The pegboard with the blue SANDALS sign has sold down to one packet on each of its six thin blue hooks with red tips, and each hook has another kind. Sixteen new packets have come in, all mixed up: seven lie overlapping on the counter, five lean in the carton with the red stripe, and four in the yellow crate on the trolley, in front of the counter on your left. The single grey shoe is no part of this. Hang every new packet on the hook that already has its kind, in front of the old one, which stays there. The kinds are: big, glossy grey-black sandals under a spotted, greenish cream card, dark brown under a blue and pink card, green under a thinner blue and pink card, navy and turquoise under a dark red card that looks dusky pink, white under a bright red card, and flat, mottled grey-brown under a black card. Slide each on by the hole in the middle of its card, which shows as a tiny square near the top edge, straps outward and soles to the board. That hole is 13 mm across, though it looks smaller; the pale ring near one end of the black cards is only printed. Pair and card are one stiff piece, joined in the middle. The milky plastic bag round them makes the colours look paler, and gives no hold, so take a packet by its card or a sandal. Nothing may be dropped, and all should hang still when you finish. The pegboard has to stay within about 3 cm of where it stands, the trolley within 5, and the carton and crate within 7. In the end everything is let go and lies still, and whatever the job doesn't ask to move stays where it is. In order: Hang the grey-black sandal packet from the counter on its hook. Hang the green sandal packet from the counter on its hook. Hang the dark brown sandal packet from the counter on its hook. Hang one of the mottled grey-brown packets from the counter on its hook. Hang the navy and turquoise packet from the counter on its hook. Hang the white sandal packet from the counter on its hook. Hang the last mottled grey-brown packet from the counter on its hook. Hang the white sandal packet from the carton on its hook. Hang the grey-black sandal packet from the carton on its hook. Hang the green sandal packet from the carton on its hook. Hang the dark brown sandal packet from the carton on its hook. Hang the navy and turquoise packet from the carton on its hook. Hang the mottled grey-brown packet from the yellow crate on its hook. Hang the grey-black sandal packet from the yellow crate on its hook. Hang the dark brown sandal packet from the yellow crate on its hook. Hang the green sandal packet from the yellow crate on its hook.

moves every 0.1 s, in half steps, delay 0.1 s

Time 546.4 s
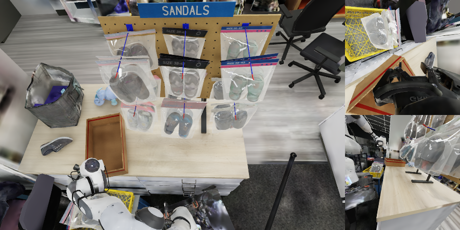C561 R339816325446584508423447534067e457729244

R453512462504480522500
R456518465506482521500
R454520466507484523500
R457504473508486520500
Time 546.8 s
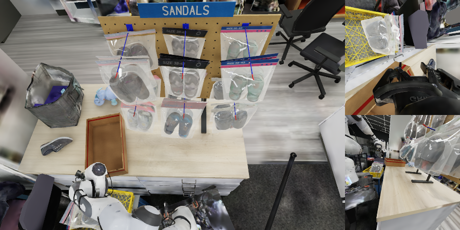C561 R337827319440580503424442529067e455730245

R458510473508488519500
R458514473510488520500
R458522471511490522500
R460532472511492522500
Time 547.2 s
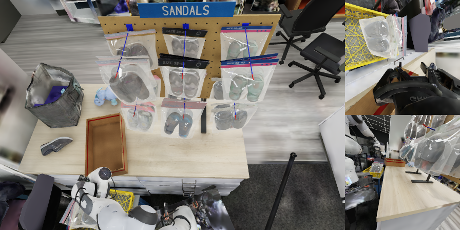C561 R336837315435576501427437525067e451733245

R463534474512494519500
R462534478511496517500
R463532480513498517500
R461532482513498517500
